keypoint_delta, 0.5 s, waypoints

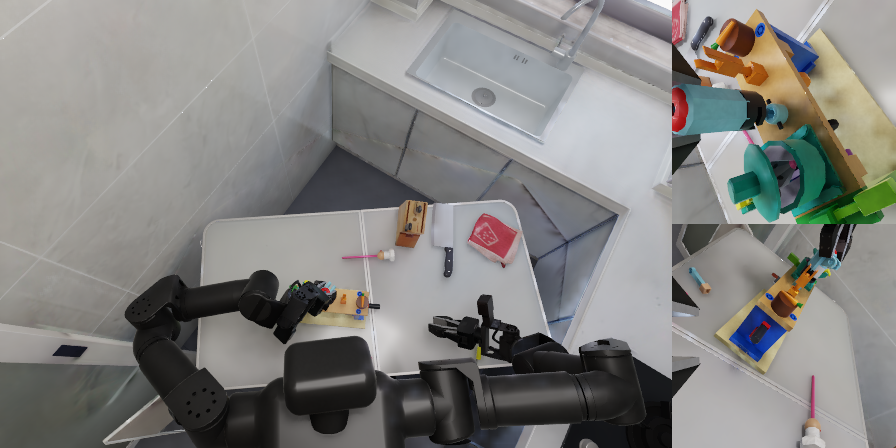R 295 1186 126, -81 51 28, 57 58 59, 31. L -31 1132 219, 39 83 39, -76 6 65, 34. Camera 1373, 0 93 35, 100 0 0

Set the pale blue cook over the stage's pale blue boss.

R544513465511515518513513502 L515509498476506494464514514
